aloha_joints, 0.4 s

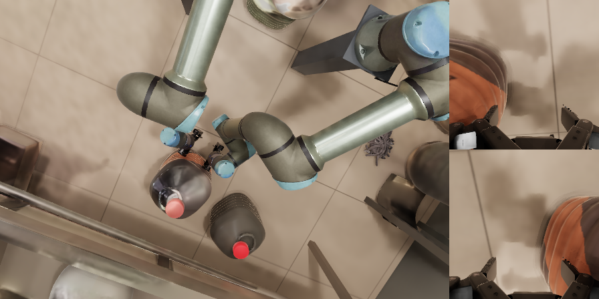R joints -121 15 58 -175 -96 67, -629 -50 144, -12 18 -98, -98 13 15, 88. L joints 273 13 67 -181 -69 -73, -608 37 163, -14 -38 -91, 98 -20 -7, 87. Camera -314 85 1531, -18 -14 -97, 43 -90 5
[4.768, 0.224, 1.175, -3.159, -1.197, -1.275, 0.99, -2.120, 0.263, 1.017, -3.052, -1.674, 1.174, 1.00]

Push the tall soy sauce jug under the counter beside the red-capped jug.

[4.770, 0.234, 1.174, -3.166, -1.194, -1.271, 0.99, -2.120, 0.266, 1.013, -3.054, -1.673, 1.174, 1.00]
